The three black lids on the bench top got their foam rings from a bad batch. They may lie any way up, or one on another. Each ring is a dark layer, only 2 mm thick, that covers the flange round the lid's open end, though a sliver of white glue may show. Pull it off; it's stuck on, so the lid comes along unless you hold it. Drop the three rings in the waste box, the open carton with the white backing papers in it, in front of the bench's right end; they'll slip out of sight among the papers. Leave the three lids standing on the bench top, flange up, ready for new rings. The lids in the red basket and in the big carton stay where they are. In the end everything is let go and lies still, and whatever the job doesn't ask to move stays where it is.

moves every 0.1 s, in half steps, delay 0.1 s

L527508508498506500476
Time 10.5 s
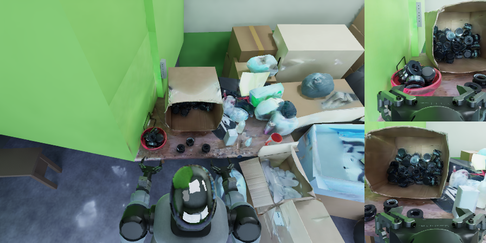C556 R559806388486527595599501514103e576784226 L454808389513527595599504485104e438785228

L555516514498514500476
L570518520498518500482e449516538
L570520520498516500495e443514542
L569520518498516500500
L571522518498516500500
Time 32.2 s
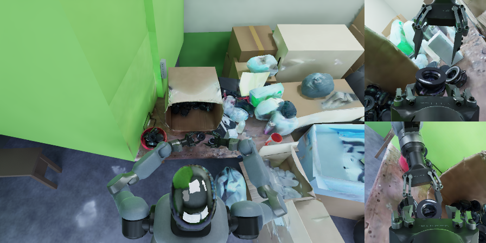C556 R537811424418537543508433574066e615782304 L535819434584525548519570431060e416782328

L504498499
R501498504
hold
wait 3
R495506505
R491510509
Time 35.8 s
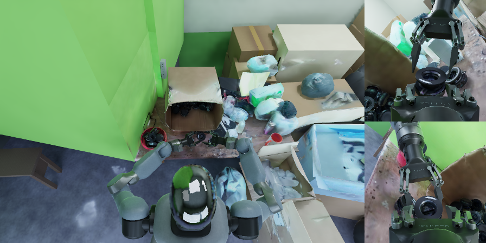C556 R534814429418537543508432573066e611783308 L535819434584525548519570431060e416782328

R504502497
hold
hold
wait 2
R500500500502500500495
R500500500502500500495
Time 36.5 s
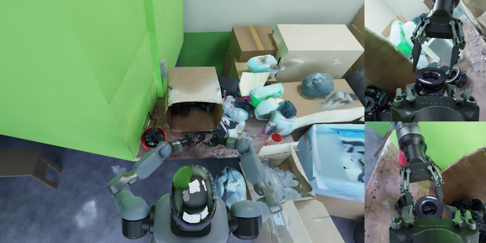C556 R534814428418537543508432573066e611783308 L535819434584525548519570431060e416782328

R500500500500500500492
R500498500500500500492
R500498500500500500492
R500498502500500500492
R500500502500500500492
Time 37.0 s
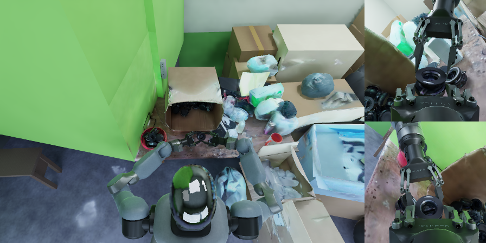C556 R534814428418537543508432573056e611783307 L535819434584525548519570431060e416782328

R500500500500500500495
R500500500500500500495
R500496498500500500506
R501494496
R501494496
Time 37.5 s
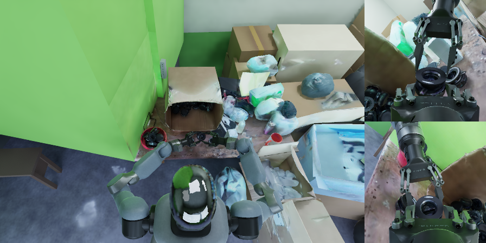C556 R534814428418537543508432573056e611783307 L535819434584525548519570431060e416782328

hold
hold
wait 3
R510482482
R521464463
R541464460
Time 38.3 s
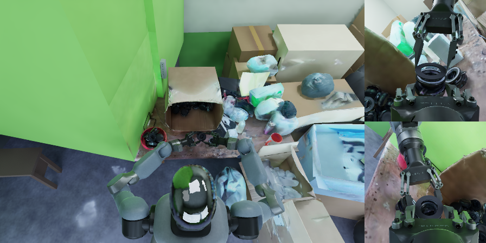C556 R537810425418537544508433573056e614782304 L535819434584525548519570431060e417783328

R552472464
R560482467500504498500 L501512492489492493490
R562488469500508500500 L504522483476484487490
R560494467498516502500 L510530472471482484490
R564498469498522502500 L512524474471482484490
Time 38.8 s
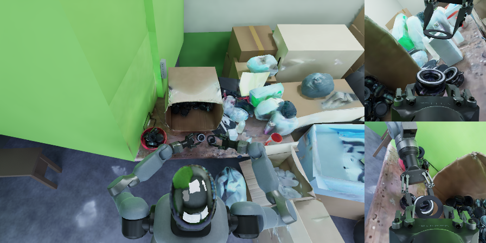C556 R552804417421537549514433573056e623777291 L536823431581526552530558425060e417786324

R562502465498524502500 L510524474471480484490
R562502467496524503500 L511522476473480484490
R562502465496524503500 L510524474471482484490
R562500467498524502500 L509524477471482484490
R562502465497524505500 L509522477471480484490
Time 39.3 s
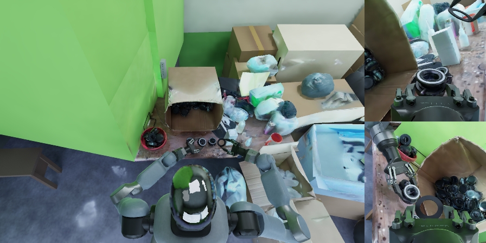C556 R569804410433536565531434569056e628771272 L537830426575530559550532420060e421792315

R562502467497524505500 L510526474471480484490
R564502469498524502500 L509524477471480484490
R564502467498524502500 L507524479471480484490
R562502467497526505500 L508524483478484487490
R562502469497526505500 L506528485482488490490
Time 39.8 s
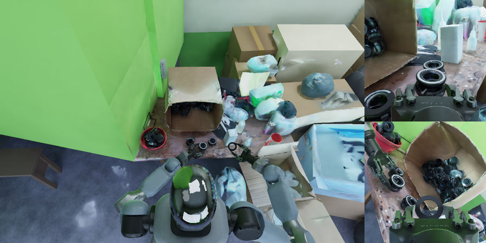C556 R585804403448535578548437561056e627767255 L540837420569535563566505425060e427798307

R563502471497524505500 L501530492491494495490
R567504470498526502500 L498530498
R567506472498526502500 L498520500500500500520
R565506471497526505500e477494453 L502510498500500500520
R569504476497526505500 L502504498500500500517
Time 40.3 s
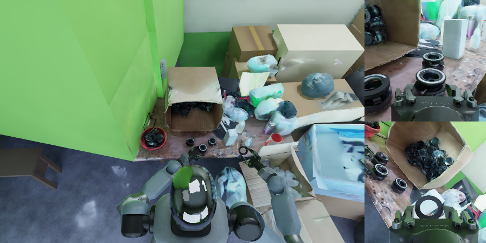C556 R602804396466536587563440549056e621766242 L539842420568536564568501427074e429799304

R567508476499526504500 L502504498500500500506
R570510478499528504500 L495494491
R569512476497530505500 L488484484
R568510480497530505500 L483474482
R566510481497530505500 L484470486
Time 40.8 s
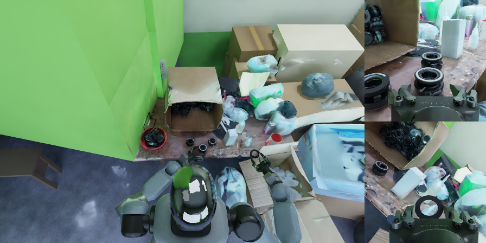C556 R620806391487537592576444533056e615766234 L537840417568537564568501427079e427799302

R568512482499530504500 L484468488
R568512484499530504500 L484470486
R570514484497530505500 L484468488
R571510486499528504500 L486468486
R569510486499528504500 L477474495
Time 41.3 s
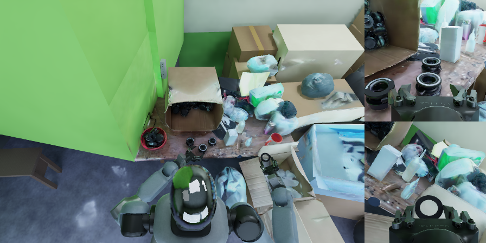C556 R638809387510539592584447513056e609770231 L534833414568536564568501427079e421797299

R573514486499530504500 L472482504500498500500
R571512486499530504500 L467488509
R573514486499530504500 L471486506500496500500
R571512486499530504500 L467492509
R571514486499530504500 L469498512500496500500
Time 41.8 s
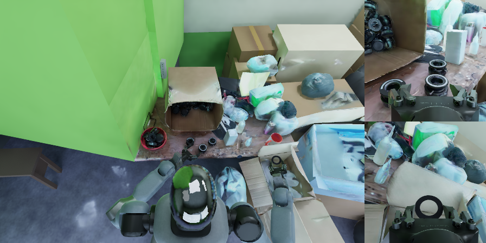C556 R656812383532542585586450492056e605775232 L527830415567537565570501428079e417796298

R553510490498518502500 L466502517500494500500
R537508493 L468504517
R522506495500500500514 L466506517500494500500
R512504498500500500511 L466504519
R504504499500500500508 L468504517500496500500
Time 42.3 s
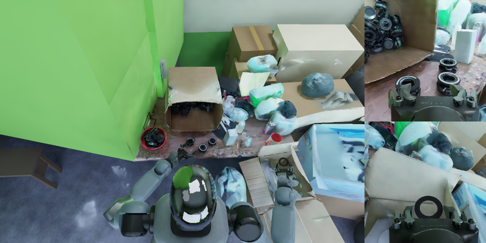C556 R665813382538542582586451485065e604777235 L519830419564537568573501431079e415795297

R504502499 L464504519500494500500
R496490501 L468502517
R490480501 L474504514
R486476504 L477504511500496500500e501502494
R488482502 L483500510e503504493
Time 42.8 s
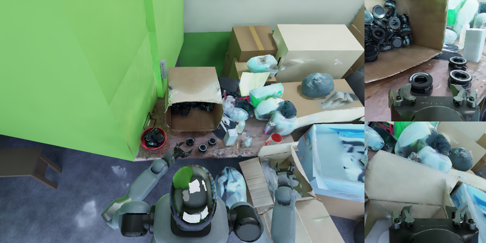C556 R664810382539542582586451485066e604777234 L512831422562536570575501434079e413794297

R490486501 L489502506
R490488501 L487502506
R490488501 L485502508
R490488501 L485500508500498500500
R492488501 L489498508
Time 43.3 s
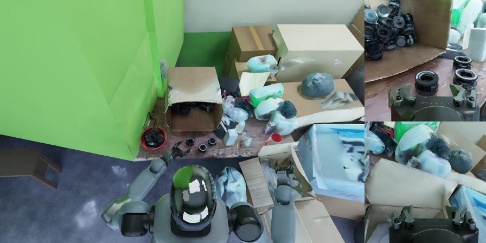C556 R662807382539542582586451485066e605776234 L510832423561537570575501434079e413794296

R496494501e508490497 L493498507
Re508492497 L495498505
L497496505
R498504500 L499496504
R498504500 L498496502
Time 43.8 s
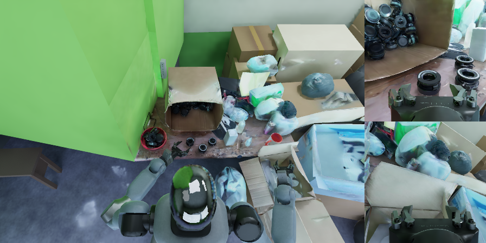C556 R661806382538542582586451485066e605775234 L509832424561537570576501435079e413794296

L498496502
L498496502
hold
hold
hold
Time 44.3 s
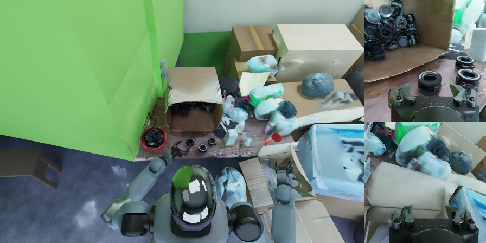C556 R661806382538542582586451485066e606774233 L508832424561537571576501435079e414794297

hold
R471498506502488498500 L512520516
R441494512502474498500 L525542531
R425496513502468498500 L531550532
R427492514501468496500 L524548529
R427494512501468496500 L522534527
R425492515501468496500 L521530523
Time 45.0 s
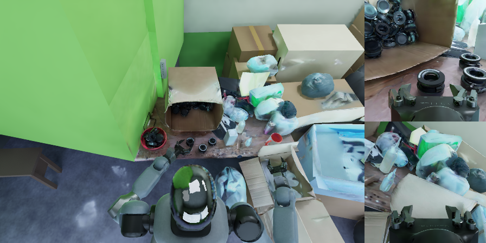C556 R644804386517539590585448506066e609770231 L515839432561536571576501435079e420796303

R427496514501470496500 L514518512500498502465
R427494514503468495500 L505510503498498502465
R425494515501468496500 L502506500498500500474
R431498512501470496500 L504506499500500500486
R427496514501468496500 L502498498500500500486
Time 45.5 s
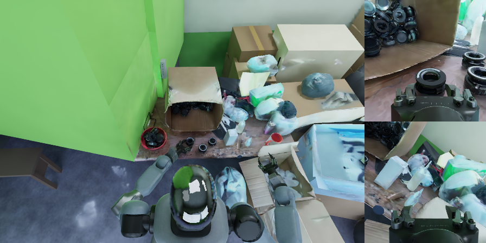C556 R626802390493536593578444528066e614765232 L516841434560536571576501435059e423797305

R430500516501468496500 L502488498498500500486
R430496520503468495500 L506474497500502502490
R430496520503470495500 L510464501
R432496522501472496500 L512464502508506503490
R431496524501472496500 L514470500511508505490
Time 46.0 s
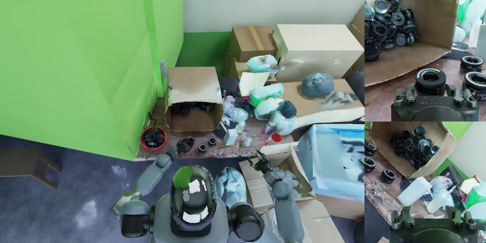C556 R607802393469536588566441547066e621763239 L518835434561535571575503434060e422796306

R433496526501472496500 L512484498513512508490
R433498526501472496500 L516486496516516510490
R433498528503474495500 L512490498516514512490
R433498530504474497500 L514492500518514512490
R433500530502474498500 L518490497518516512490
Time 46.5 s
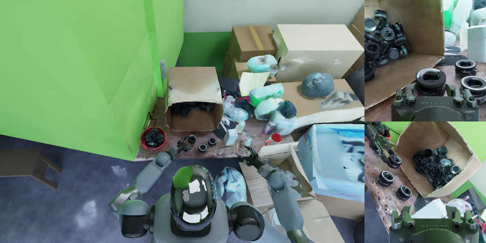C556 R590802399450535579551438560066e629762251 L521830434567531568566519427060e419793310

R436498531501474496500 L514492500516516512490
R434498532503474495500 L516488500516514512490
R436498531503474495500 L518490499516514512490
R436500531501474496500 L518490497518516510490
R438496533503474495500 L516490500518516510490
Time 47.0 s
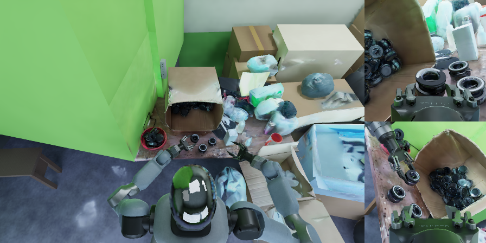C556 R572803406434536566533436569066e632765268 L526826434573527563553536423060e418791315

R438496533504474497500 L514492500516514512490
R436498533504474497500 L518490499516514512490
R436498535503474495500 L518488499518514512490
R436496535504474497500 L516490500518516512490
R436502535502478498500 L516490498516516512490
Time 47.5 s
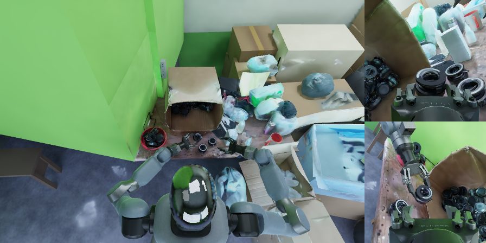C556 R556803413421537549514433573066e628772286 L530823434578525557538553424060e417788320

R439510537502484498500 L514490502516514512490e506494515
R444512534502492500500 L516490500516514510490e508496513
R454514529 L514492500513510506490
R465514523 L508494503511508507490
R480506515 L508500499505506503490
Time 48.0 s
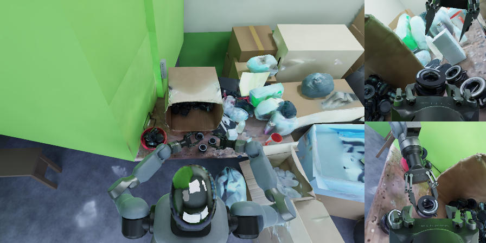C556 R543807420418538543508432573066e621778299 L533820434582525552526565428060e417786323

R486504514 L506498499505504503490
R484506514 L508498497505504503490
R480506513 L508498497505506503490
R485504510 L506498499505506503490
R490502512 L504500499505504503490
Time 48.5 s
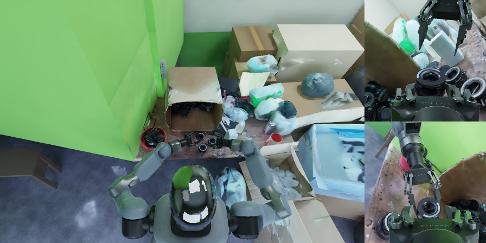C556 R539809422418538543508432573066e618780302 L534819434584525549521568430060e418785325

R488502512 L506502497
R487504510 L506500497503502504490
R487504510 L506498499505504503490
R493500507 L506498499
R497496505 L502504500
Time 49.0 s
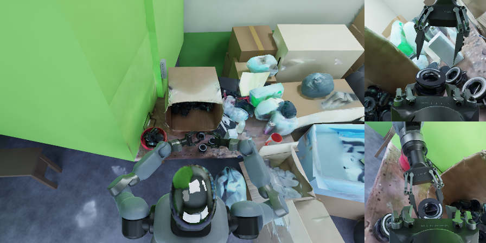C556 R537811424418538543508432573066e616781303 L535818434584525548518570431060e418784326

R501496504 L504506497
R500496502 L504504497
R498496502
R498496502
hold
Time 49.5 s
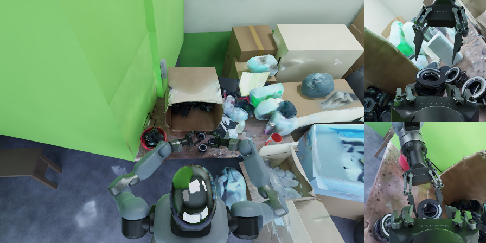C556 R537810424418538544508432573066e615781304 L535819434584525548518570431060e418784326

hold
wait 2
R497508507
R494512513
R492516513
R495510509
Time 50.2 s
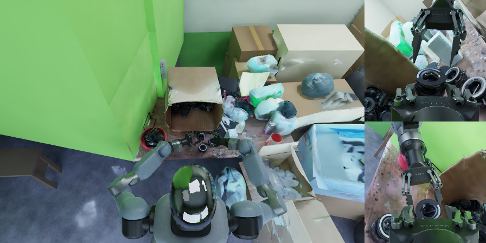C556 R535812426418537544508432573066e614782305 L535819434584525548518570431060e418784326

R497510507
R497510508
R493512509
R493512509498500500500
R495510509
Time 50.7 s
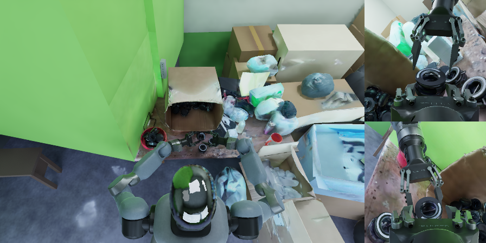C556 R534814428418537544508433573066e612783307 L535819434584525548518570431060e418784326

R499506504
R502504500
R502504498
R502504498
R502504498
R502504498
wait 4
R500500500500500500495
R500500500500500500495
